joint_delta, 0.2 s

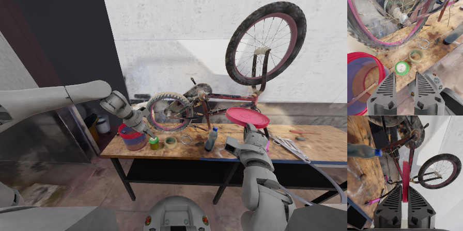R joints -111 -23 -25 -152 -117 -57 32, 281 -351 328, 88 -47 -1, 1 0 100, 18. L joints -17 72 87 -117 -107 61 21, 402 187 170, 37 -26 -89, -58 -81 -1, 70. Base. Camera -112 25 627, 86 0 -51, 0 -100 0

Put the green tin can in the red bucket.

R500500500500500500500482 L513500514497432466593518 B500500500
